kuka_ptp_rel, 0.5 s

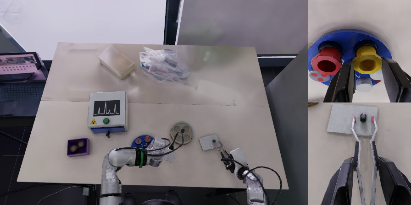R joints 14 -65 -22 -10 47 44 36, 261 -310 54, 65 27 -71, 37 -93 -1, 28. L joints -94 23 -90 -2 -15 72 -69, 271 28 34, 1 16 -99, -97 24 3, 30. Camera 78 15 985, 43 0 -90, 2 -100 0

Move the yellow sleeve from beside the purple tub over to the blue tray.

R: GRIP(22.9)
L: PTP_REL {A1 0.18, A2 -0.01, A3 0.12, A4 -0.22, A5 0.44, A6 0.18, A7 -0.16}
L: GRIP(0.0)
